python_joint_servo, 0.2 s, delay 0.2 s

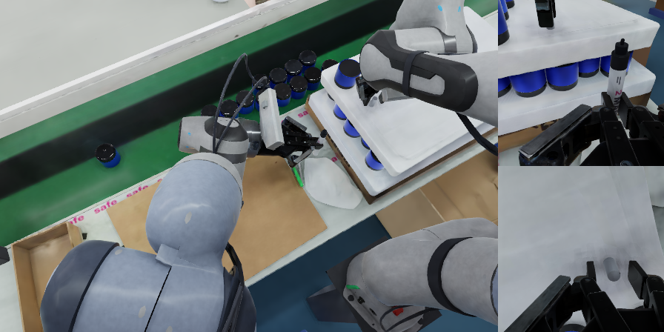R joints -13 -20 -15 -149 -6 131 -3, 366 -498 219, 1 -1 -100, 33 94 0, 40. L joints -64 32 21 -110 -101 113 -45, 345 -321 178, -35 -87 -35, -93 37 0, 13. Camera 74 23 970, 35 -19 -92, -48 -88 0
right.servo_j([-0.223, -0.349, -0.261, -2.594, -0.113, 2.278, -0.057])
right.gripper.move(0.040)
left.servo_j([-1.125, 0.566, 0.370, -1.912, -1.766, 1.972, -0.782])
left.gripper.move(0.013)

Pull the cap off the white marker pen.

right.servo_j([-0.221, -0.412, -0.246, -2.515, -0.115, 2.135, -0.038])
left.gripper.move(0.000)
